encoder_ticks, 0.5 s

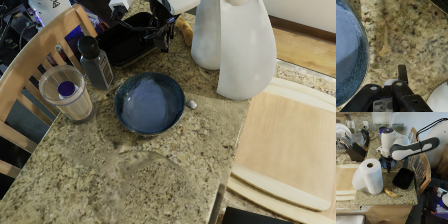R joints -9 9 12 -106 -1 116 -23, 605 32 115, 1 2 -100, -43 90 1, 46. Camera 916 -320 641, -29 33 -90, 75 66 0
1950,2153,2185,838,2042,3370,1785,46

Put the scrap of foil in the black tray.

1962,2354,2178,1140,1990,3254,1756,47
